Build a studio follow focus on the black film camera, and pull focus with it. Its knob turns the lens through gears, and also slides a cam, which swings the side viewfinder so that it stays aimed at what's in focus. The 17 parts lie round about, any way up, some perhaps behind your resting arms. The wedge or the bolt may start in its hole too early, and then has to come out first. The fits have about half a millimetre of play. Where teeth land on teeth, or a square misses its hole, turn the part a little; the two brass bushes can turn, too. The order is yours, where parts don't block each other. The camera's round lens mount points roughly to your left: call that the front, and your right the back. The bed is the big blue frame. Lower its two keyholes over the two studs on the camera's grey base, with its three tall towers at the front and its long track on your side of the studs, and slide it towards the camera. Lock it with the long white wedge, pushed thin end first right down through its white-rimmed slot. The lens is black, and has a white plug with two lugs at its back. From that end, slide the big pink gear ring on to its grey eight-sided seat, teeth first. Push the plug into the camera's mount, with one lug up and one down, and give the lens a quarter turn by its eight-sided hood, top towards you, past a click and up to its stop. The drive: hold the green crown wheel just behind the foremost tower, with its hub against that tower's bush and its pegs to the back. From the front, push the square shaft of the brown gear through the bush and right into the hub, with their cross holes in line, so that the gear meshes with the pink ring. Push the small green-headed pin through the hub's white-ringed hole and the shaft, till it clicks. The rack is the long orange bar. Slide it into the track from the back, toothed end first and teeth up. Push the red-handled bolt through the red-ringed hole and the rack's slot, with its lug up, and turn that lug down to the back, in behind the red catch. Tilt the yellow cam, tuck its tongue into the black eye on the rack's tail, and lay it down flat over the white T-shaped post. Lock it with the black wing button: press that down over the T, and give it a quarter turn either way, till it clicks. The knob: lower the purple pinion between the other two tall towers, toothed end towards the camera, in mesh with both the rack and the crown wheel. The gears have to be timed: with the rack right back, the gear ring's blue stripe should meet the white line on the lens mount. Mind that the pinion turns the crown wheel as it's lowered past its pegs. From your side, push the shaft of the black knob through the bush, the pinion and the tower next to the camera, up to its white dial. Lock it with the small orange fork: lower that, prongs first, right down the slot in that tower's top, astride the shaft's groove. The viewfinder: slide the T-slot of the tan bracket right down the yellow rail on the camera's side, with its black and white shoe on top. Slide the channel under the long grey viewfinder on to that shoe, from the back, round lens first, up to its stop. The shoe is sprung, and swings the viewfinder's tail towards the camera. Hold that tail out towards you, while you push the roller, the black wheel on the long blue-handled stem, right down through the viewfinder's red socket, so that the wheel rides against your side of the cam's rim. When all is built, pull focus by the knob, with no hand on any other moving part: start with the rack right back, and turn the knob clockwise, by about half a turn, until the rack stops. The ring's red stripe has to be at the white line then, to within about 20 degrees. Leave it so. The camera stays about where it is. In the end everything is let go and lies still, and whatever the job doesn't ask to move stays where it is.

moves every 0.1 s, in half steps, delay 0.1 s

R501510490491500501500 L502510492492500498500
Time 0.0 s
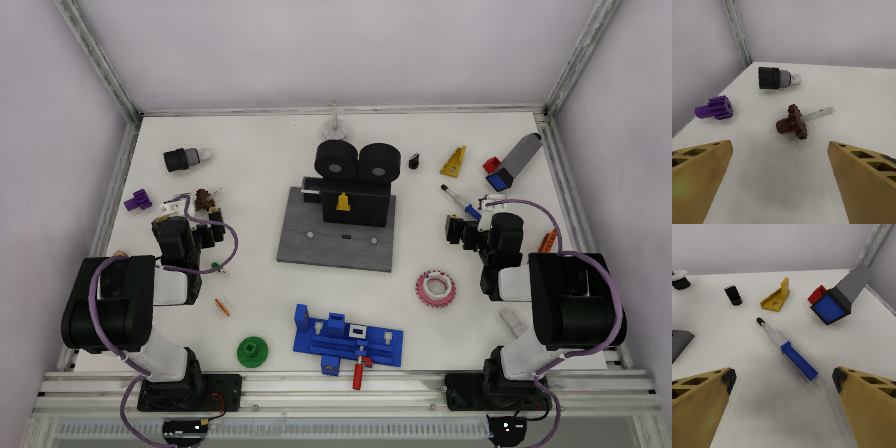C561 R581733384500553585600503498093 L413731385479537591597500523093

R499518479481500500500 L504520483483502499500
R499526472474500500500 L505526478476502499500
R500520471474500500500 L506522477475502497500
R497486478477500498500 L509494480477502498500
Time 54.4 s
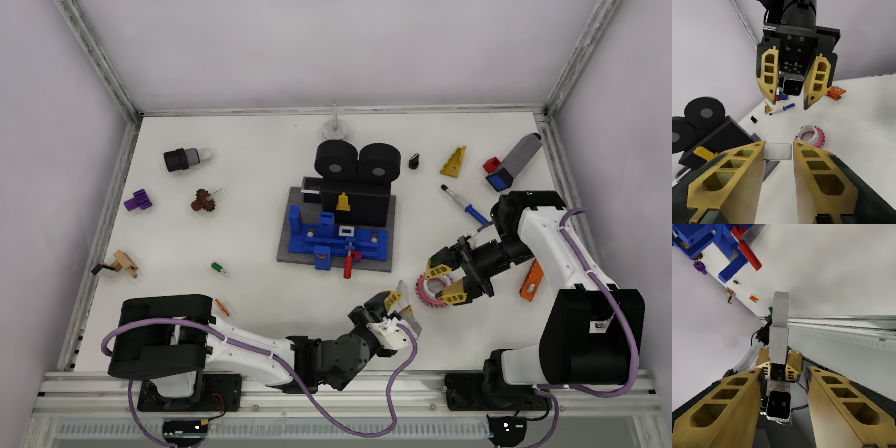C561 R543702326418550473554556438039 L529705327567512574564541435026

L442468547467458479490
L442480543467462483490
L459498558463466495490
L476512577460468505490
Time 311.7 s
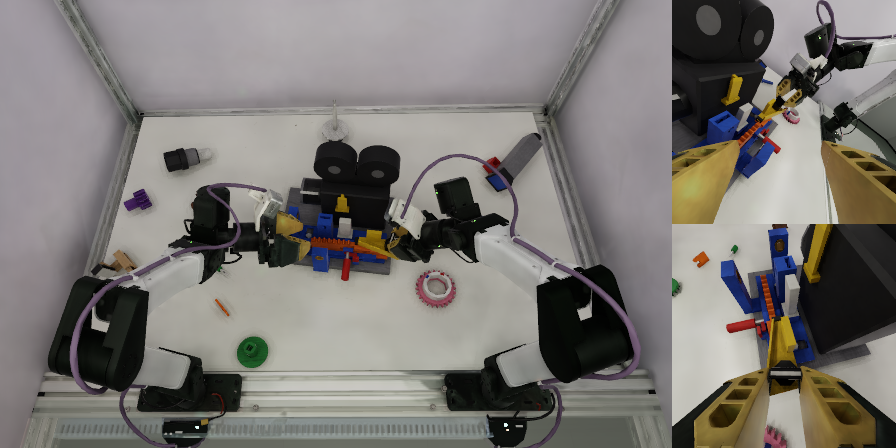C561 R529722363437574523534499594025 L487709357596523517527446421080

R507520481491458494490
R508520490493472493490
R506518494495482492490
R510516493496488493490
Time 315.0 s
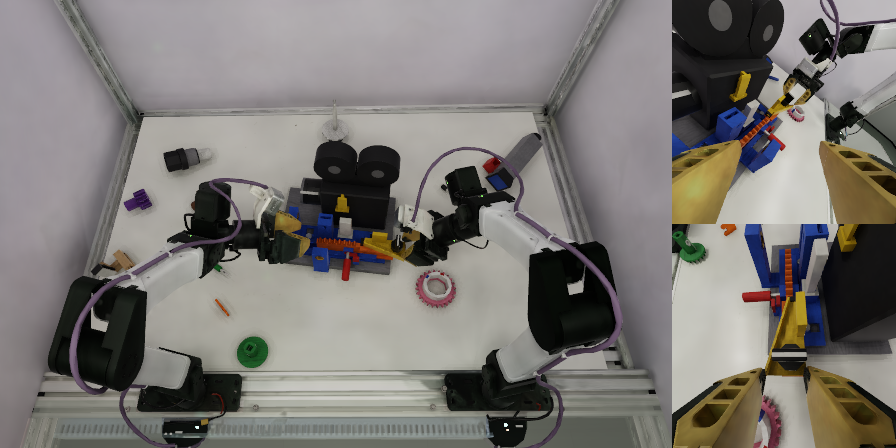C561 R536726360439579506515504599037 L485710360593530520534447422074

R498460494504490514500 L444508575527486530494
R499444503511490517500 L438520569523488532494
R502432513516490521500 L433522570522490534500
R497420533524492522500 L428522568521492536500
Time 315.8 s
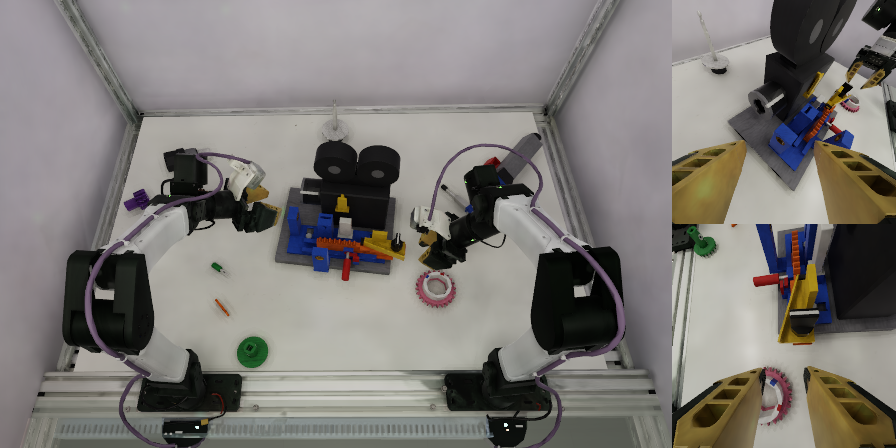C561 R544723357442582501517511598037 L465715382579549537554475420066

R471440536527494523500 L411522543513504539500
R469440537528494525500 L408524534511506538500
R469440537528494525500 L406524528509508539500
R469440537528494525500 L404526522506510539500
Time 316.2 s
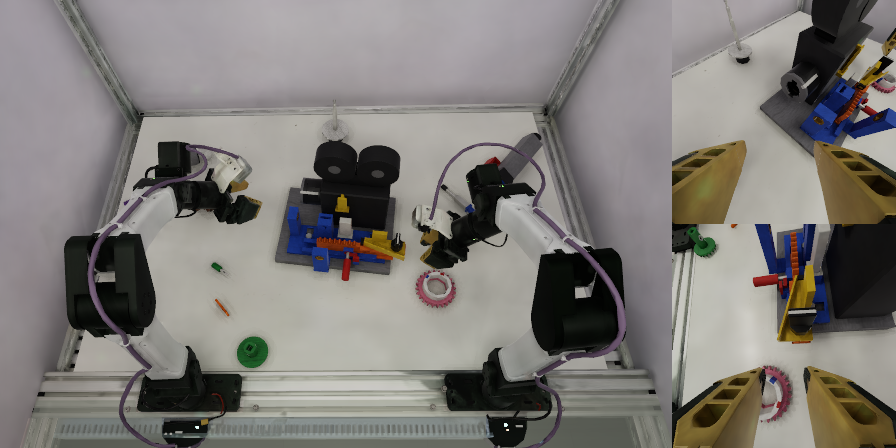C561 R545722357442582501517510598037 L452718389569560540557489419066

R471446536525494524500 L403526513503514538500
R472458530521494522500 L402524507500516536500
R477472520514496517500 L401524502497518535500
R482482512509496513500 L402522497496520534500
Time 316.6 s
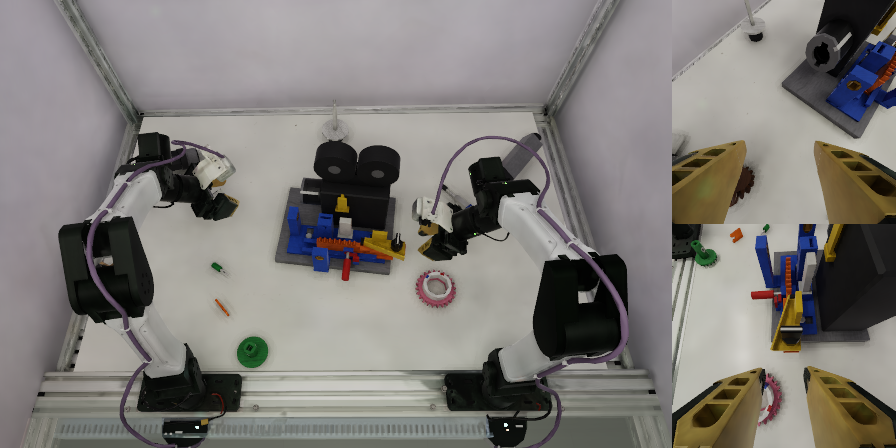C561 R543717360438578507515503599037 L437722394559570540555500417066

R487488506504498509500 L402522492496522534500
R492492503502498506500 L401522488495522532500
R496496501 L430516484495518522500
L439518490497516521500
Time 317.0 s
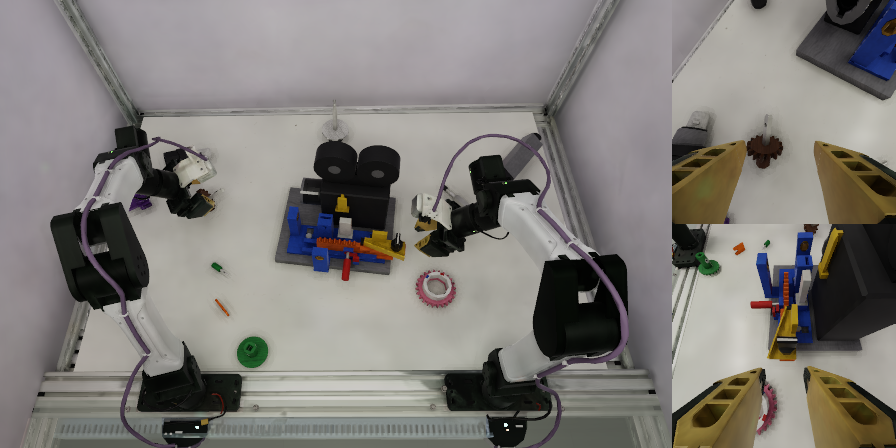C561 R541715361434575509514501599037 L422724396550578536549509413066

L446520494500514519500
R502504499 L443518504503512519500
R502504499 L443518504502510518500
R502504499 L449512507503510515500
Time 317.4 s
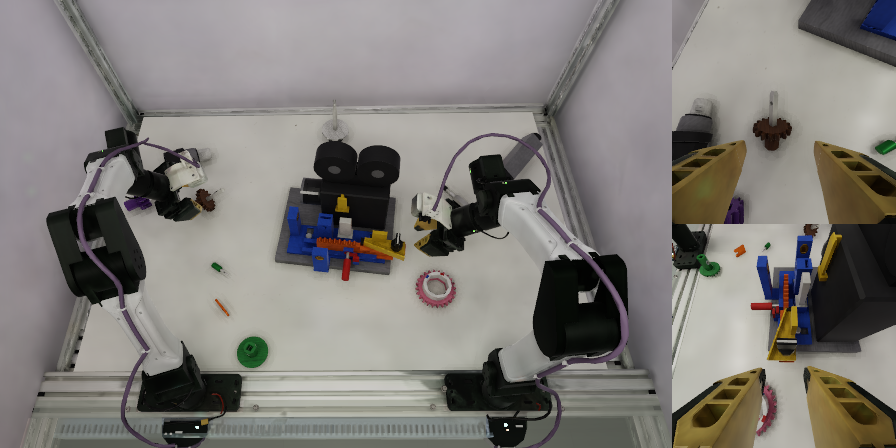C561 R541715361434574509513500599037 L414728396545582534543514411066

L458508506503508512500
L467510500501506509500
R502504499 L472510497497504507500
L473514496496502505500
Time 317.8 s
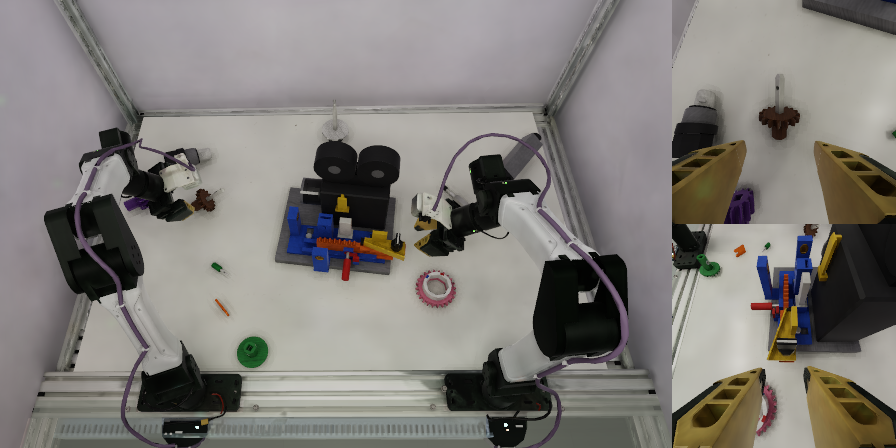C561 R541715361434574509513500599037 L410729397542584534540517410066

L473516496495502503500
L473514496
L476510496
L482504498
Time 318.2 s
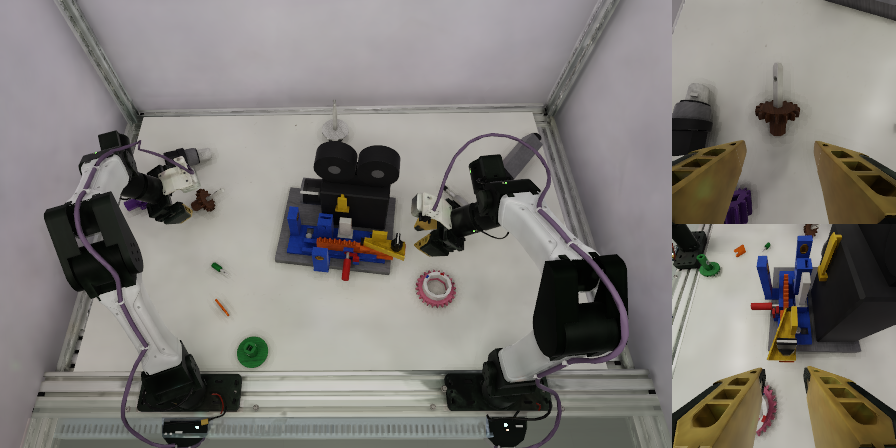C561 R541715361434574509513500599037 L408732397542585533539516409066

L484500498
L484500498
L484500498
L484500498
L487498499
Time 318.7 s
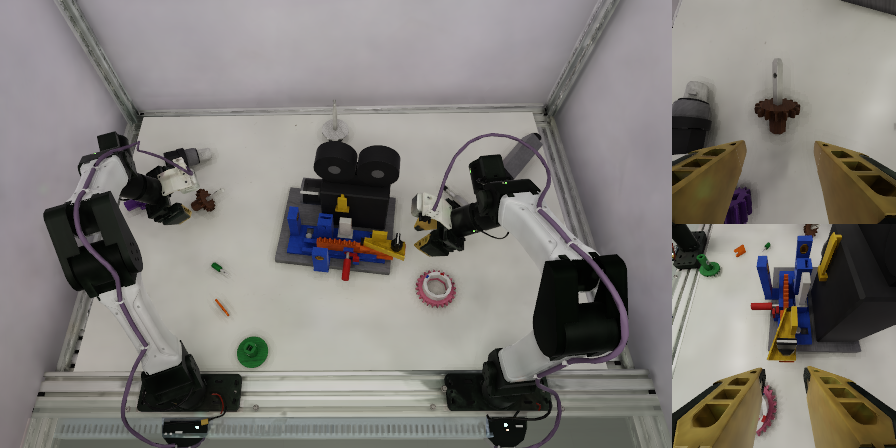C561 R541715361434574509513500599037 L407732397541585533539516409066

L493498497
L499500496
L503502493
L501502494
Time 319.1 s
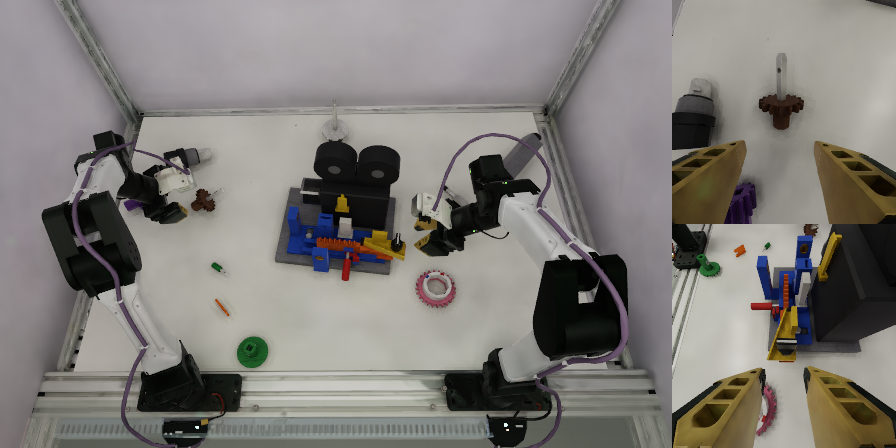C561 R541715361434574509513500599037 L406732397541585533538517409066

hold
hold
hold
hold
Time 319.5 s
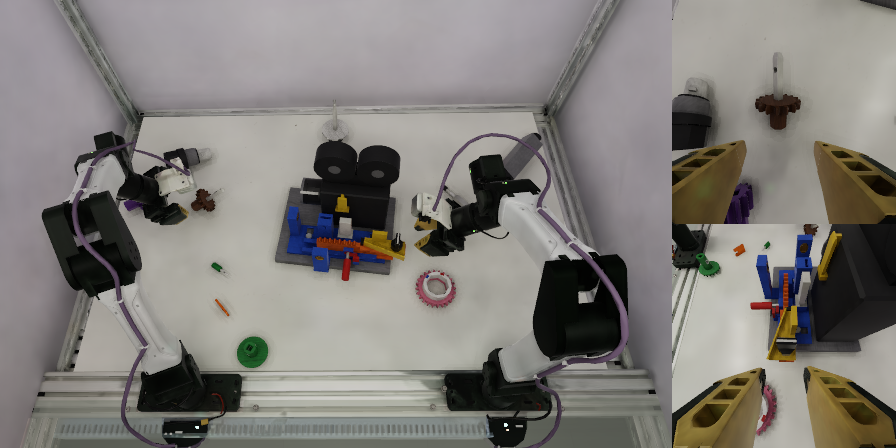C561 R541715361434574509514500599037 L406732396541585532538516409066

hold
L500508514504498502493
L500518526508498505493
L510536530507500503491
L519550529504500502494
L525552524
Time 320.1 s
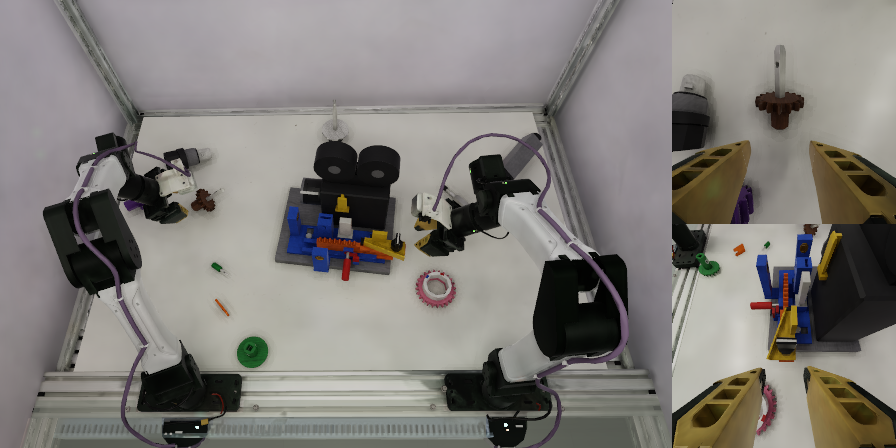C561 R541715361434575509514500599037 L405735397540586532538516409056

L533550517
L532544513
L526540511502498499500
L523534509499498498500
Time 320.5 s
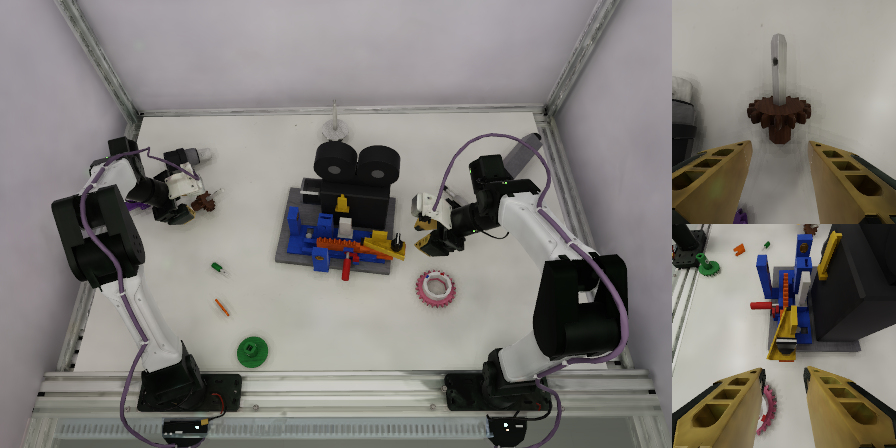C561 R541715361434575509514500599037 L408741400540586532537516409054

L522530505
L522522500
L519516500
L517514501
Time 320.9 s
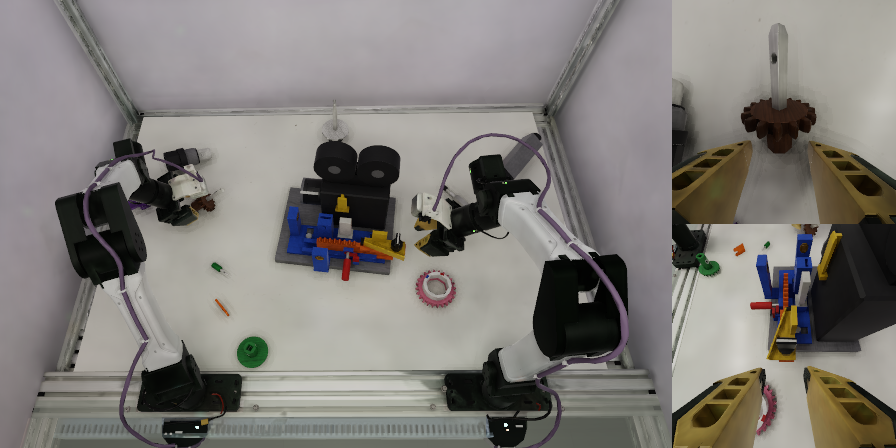C561 R541715361434575509514500599037 L409743400540586531537516409054

L516514499
L516514499
L516514499
L514510500499500498460
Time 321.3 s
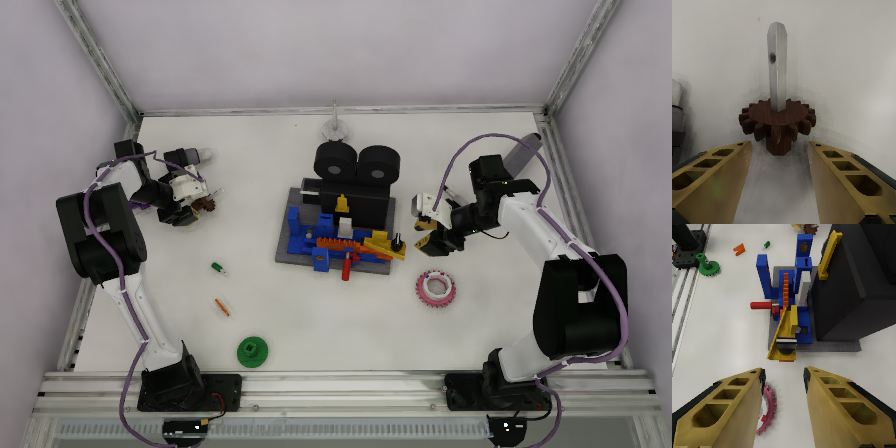C561 R541715361434575509514500599037 L409744400541586531538516409054

L508506502500500500460
L504502502500500500465
L502502499500500500477
L502502499500500500477
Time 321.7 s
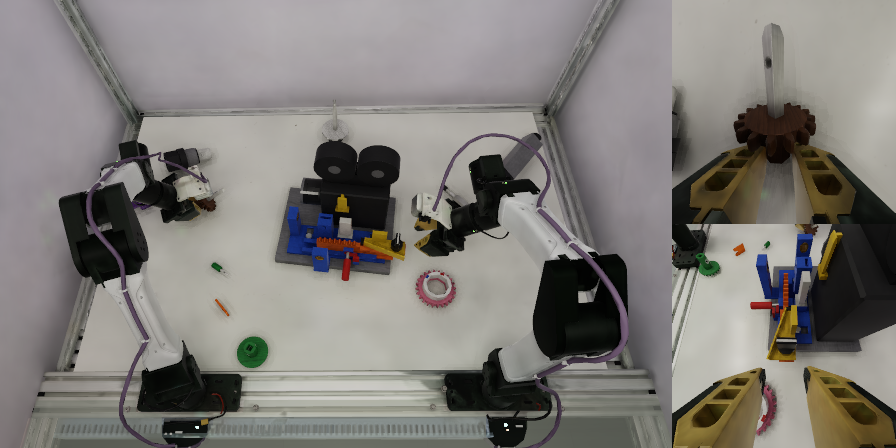C561 R541715361434575509514500599037 L411745400541586531538516409024

L501502497500500500477
L503492491496500498490
L507484481491500497490
L506460484493500497490
L504438488
L501426494499500498490
L498414508506500501490
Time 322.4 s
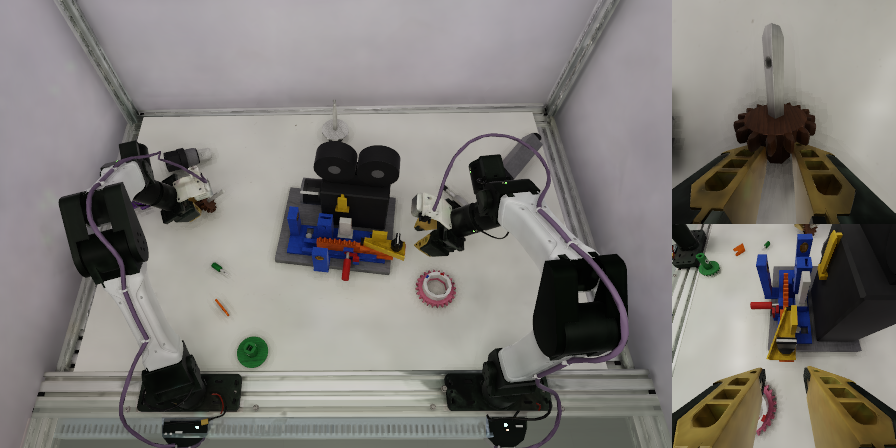C561 R541715361434575509514500599037 L411745399541586529538512408023

L497420514509500503490
L498428511511500502490
L500436507508502502490
L499440506508500502490
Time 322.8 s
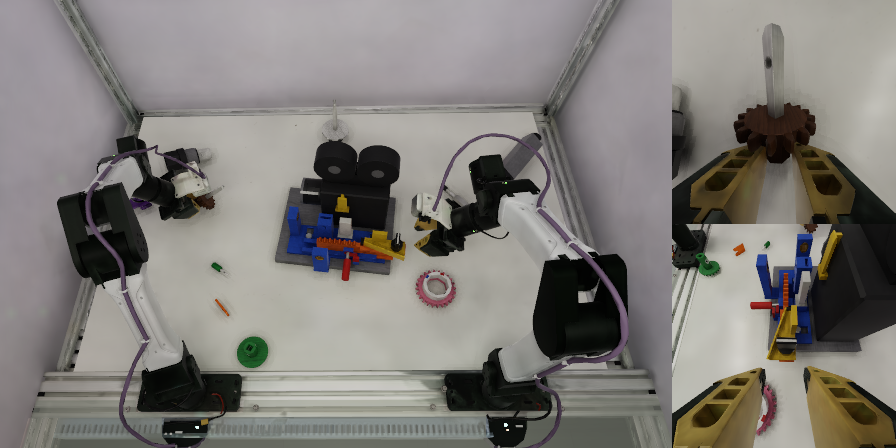C561 R541715361434575509514500599037 L411742400541586529538512408023

L499440506508500502490
L498442508508502502490
L497448509508500502490
L498466508506500501490
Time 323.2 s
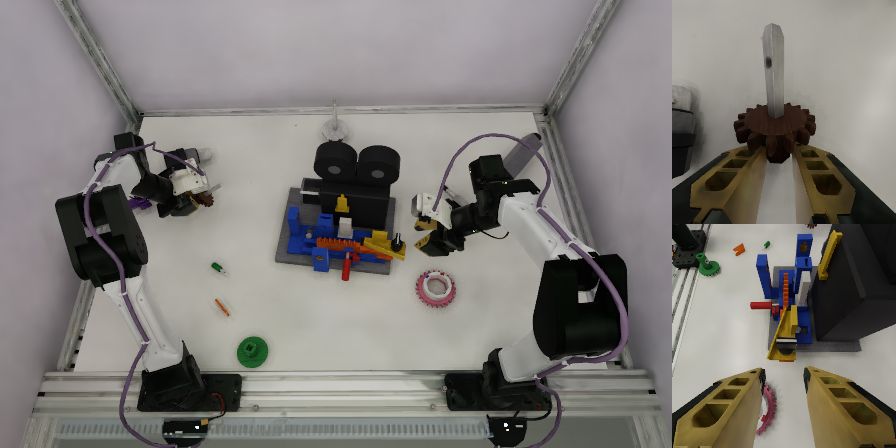C561 R541715361434575509514500599037 L411737400541586530538514409023

L501490497
L501504494
L501506497
L500506500
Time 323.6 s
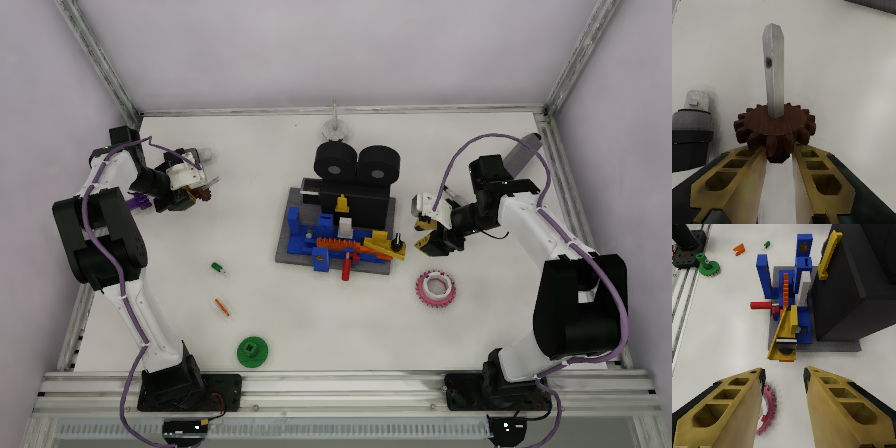C561 R541715361434575509514500599037 L411734401540586532538516409023

L500506500
L500506500
L501504502
L500504500
L501504502
L501504502
L500504500
R494496499491508497507 L498502508508502505490
R489494498481514493507 L498498516515502512490
R487490499475522490505 L499496520520502516490
R482484498469524489500 L497490525525502520490
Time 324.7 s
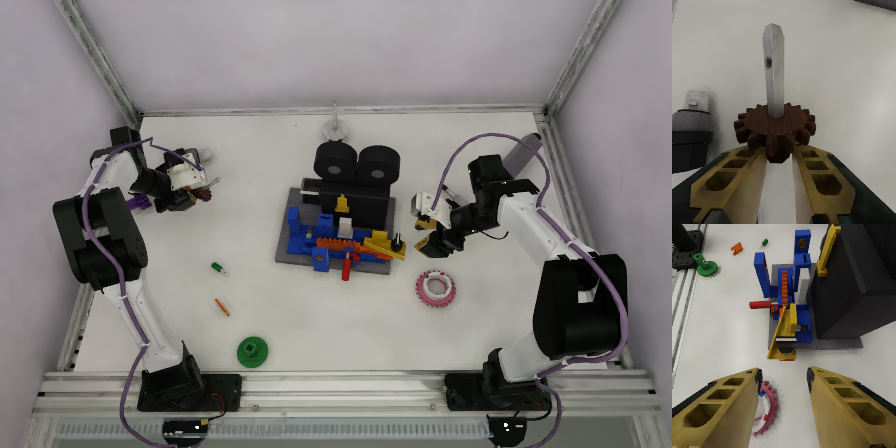C561 R541715361435576508517503599043 L411734401540586532538517409023

R463468498469526489514 L508478516531502523490
R447454499468526487514 L517472508535504528490
R434446498471526488508 L527472497535504528490
R434442493471528488514 L528468503536504529490
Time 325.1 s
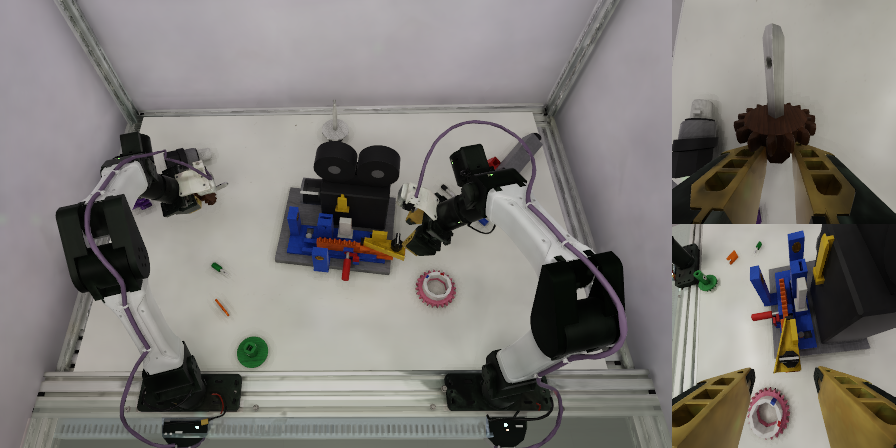C561 R534710362439579505525513596057 L415734400533586539532529410023

R437446488471530488514 L525472505536504529490
R437448484471530488508 L522472505536502529490
R459464488479526490500 L509476511530500524490
R464466488483522492509 L505474511530498521490
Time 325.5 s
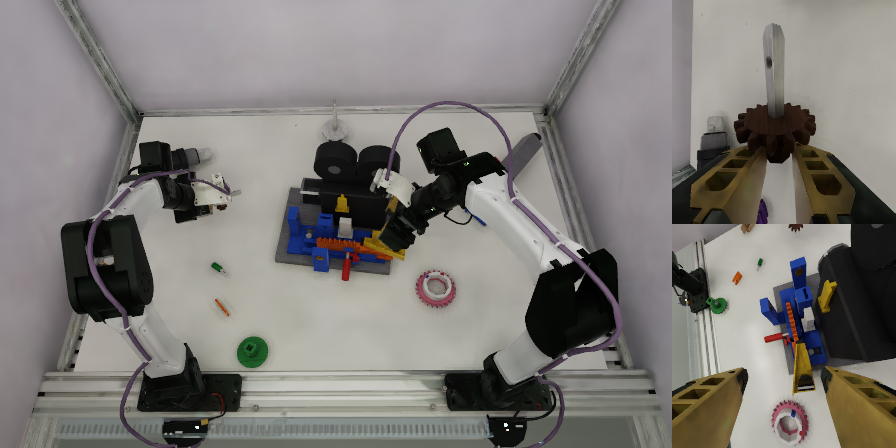C561 R522702361443582502533521592070 L422731397526584547523542412023

R463464491487520494509 L503474512530498521490
R449452491492518495505 L512476504530498521490
R441446490494516499500 L518472505531500523490
R438452507501514502500 L520468506535500525490
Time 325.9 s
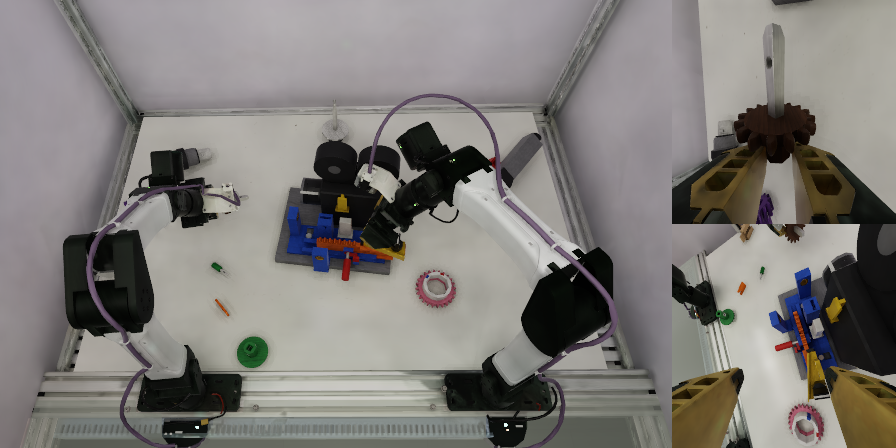C561 R515696359444583501539525589079 L425730395521582554517551416023

R433462525505510504500 L521466503536500526490
R426468541509508506500 L523464502539500527490
R443474537510508505500 L509466511533498521490
R443480549513508508500 L510468508532498520490
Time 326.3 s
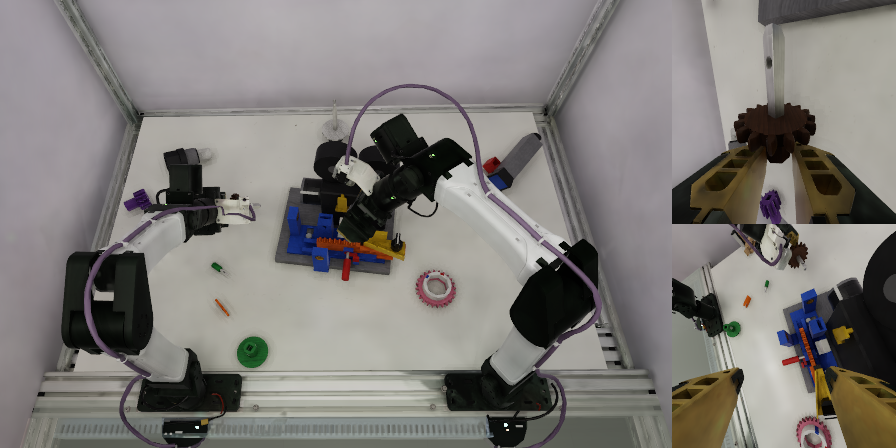C561 R505693360444583502540525588079 L432728391516578561507561421023

R442486557513508508500 L513470506532498520490
R434488564514506510500 L523474495530500521490
R444488553513506508500 L517474501528500518490
R456486538513504508500 L512474507525496512490
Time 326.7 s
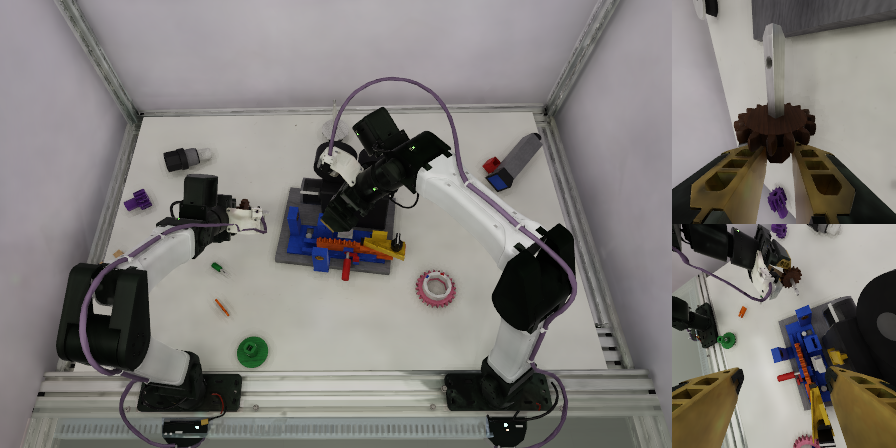C561 R498694367443582504541525588079 L437727388513574566499566425023

R465480530513504508500 L511476510522496507490
R465478527512504507500 L514478507518496505490
R467482526510504505500 L513480506517496504490
R469484522509504506500 L509480506516494502490
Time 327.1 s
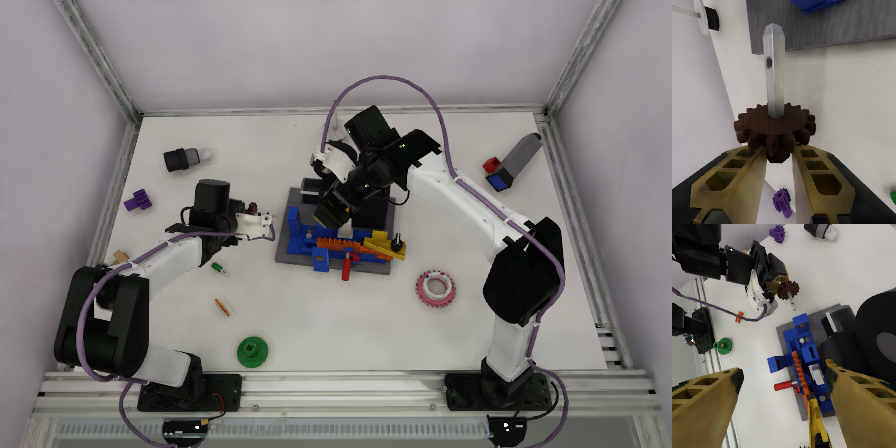C561 R495695369442582505541524588079 L442726387512573567495568427023

R476484518509504506500 L501480509516492502490
R480480518509504506500 L500480512514492500490
R481480515509502506500 L503478512516494499490
R481480515509502506500 L508478512516496499490
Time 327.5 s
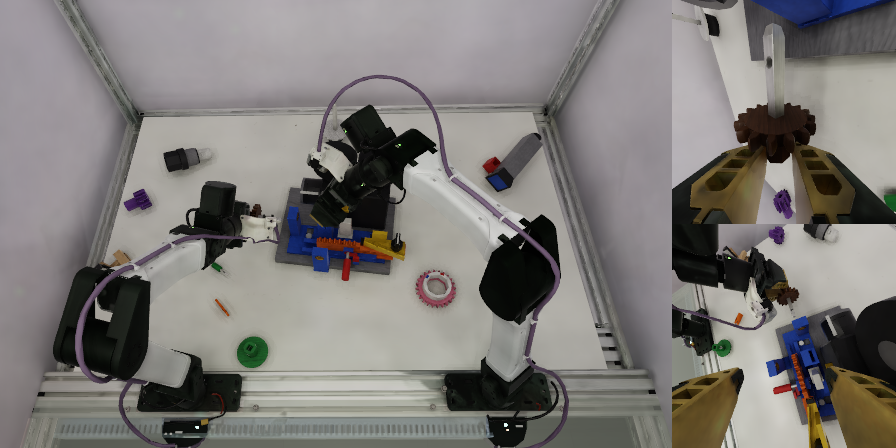C561 R494696370442582505541524588079 L444727386512573567494568427023

R481480515509502506500 L510478512516496499490
R484482513508502505500 L504478514514496500490
R489488509507502503500 L498478516514494500490
R496494505 L494478516514492500490
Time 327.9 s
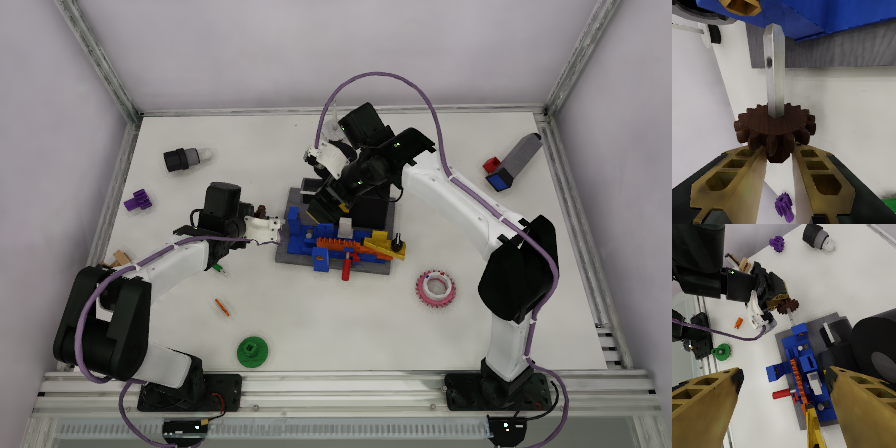C561 R492693371441580508541522589079 L446727385514573567492568427023

R499500503 L494478516514492500490
L494478516514492500490
L494478516514494500490
L495480515513494498490
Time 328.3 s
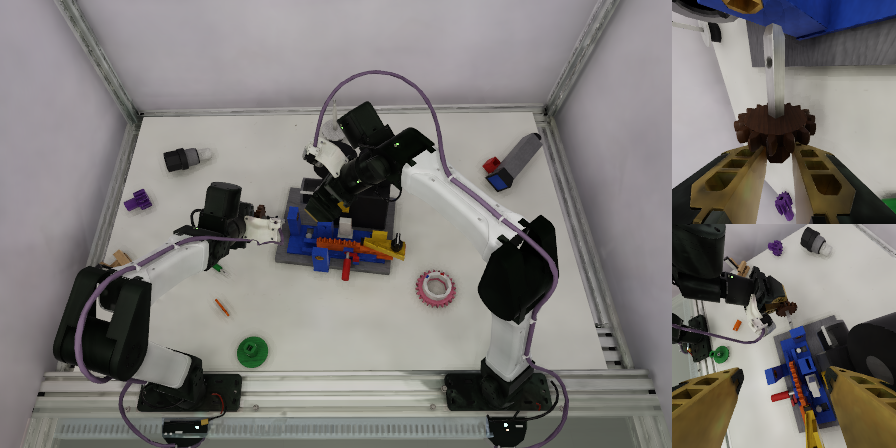C561 R491693372440580509542521588079 L446726386513572568493569428023

L498484511512496500490
L497492507507498500490
hold
hold
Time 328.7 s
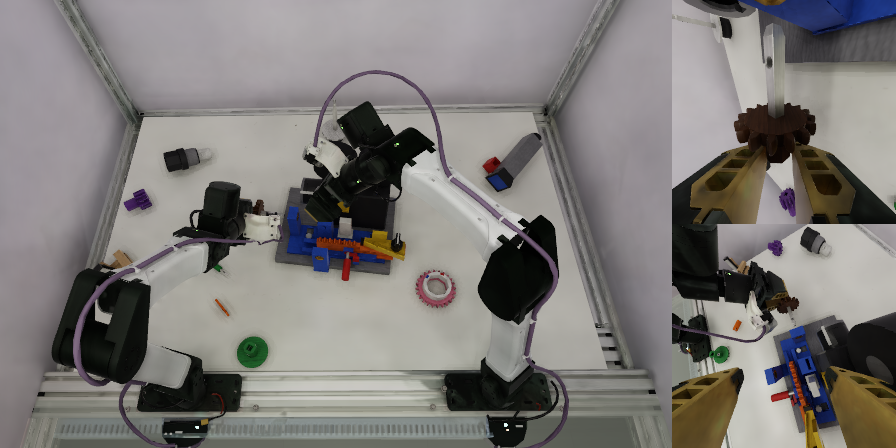C561 R491693372440580509542521588079 L445724387511568572494573432023

hold
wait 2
L498504494493498500490
L497504492486496500490
L503500493488496500490
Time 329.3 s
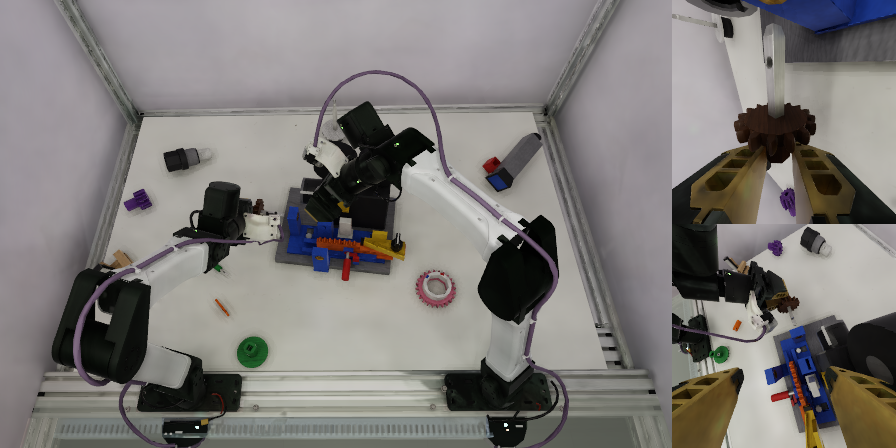C561 R491693372440580509542521588079 L445724387511568572495573432023

L511494498490498499490
L512490504
L513490506
L512492504
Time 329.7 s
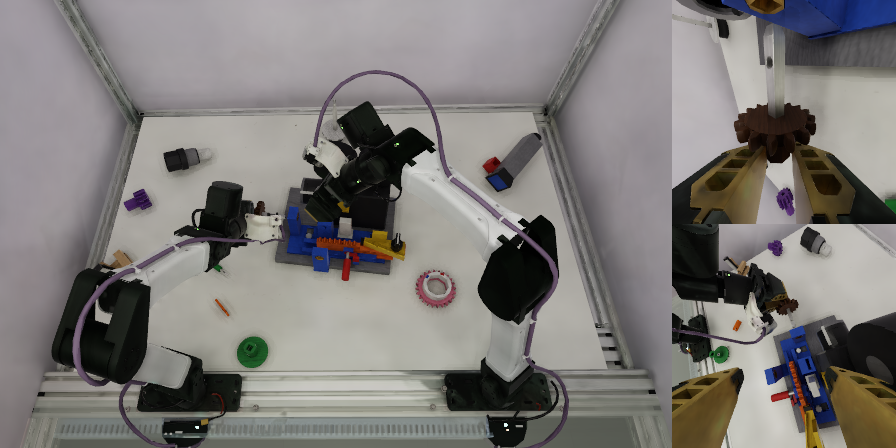C561 R491693372440580509542521588079 L446724386511570571496571430023

L511494502
L507496503
L503496505
L503496505
